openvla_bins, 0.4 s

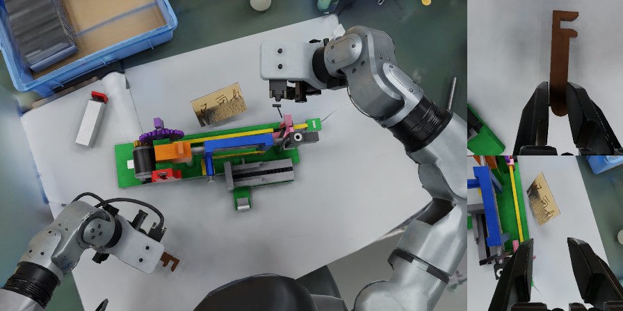R 66 -114 662, -54 6 84, 2 -100 8, 31. L -161 158 757, 31 37 88, -47 86 -19, 16. Camera 824, 0 -18 -98

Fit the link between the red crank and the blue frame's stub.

128 128 128 128 128 128 100 133 128 128 129 118 76 0
